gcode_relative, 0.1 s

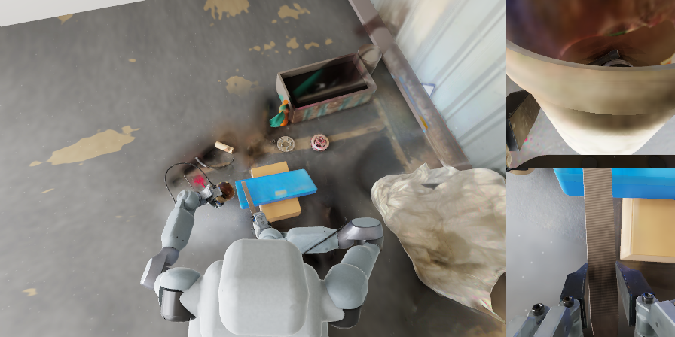R 314 12 183, 42 16 -89, 37 -93 0, 24. L 491 222 58, 37 -38 -85, -86 -48 -16, 94. Camera 21 14 1561, 39 2 -92, 3 -100 -1

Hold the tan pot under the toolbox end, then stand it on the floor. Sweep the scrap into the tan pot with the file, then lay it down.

T1 G91 G1 X-6.5 Y-21.4 Z-3.0 A-0.2 B0.0 C4.1 S0.0
T2 G91 G1 X-1.2 Y4.0 Z1.7 A-2.3 B-1.3 C1.0 S52.9
